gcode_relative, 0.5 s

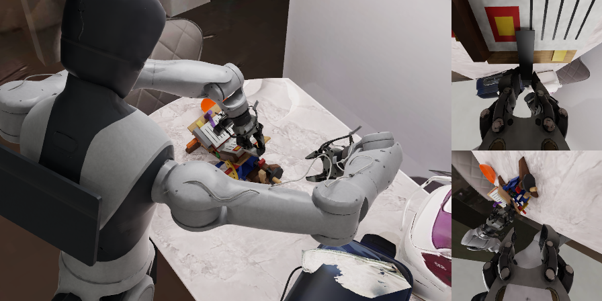R 429 -342 219, 8 73 -68, -60 -51 -61, 51. L 455 -166 173, 0 -50 -87, 96 -24 14, 18. Camera -613 -669 1398, 60 35 -72, 50 -87 0

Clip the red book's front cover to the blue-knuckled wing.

T1 G91 G1 X0.0 Y0.0 Z0.0 A0.0 B0.0 C0.0 S52.0
T2 G91 G1 X2.3 Y8.9 Z-6.1 A0.0 B0.0 C0.0 S0.0
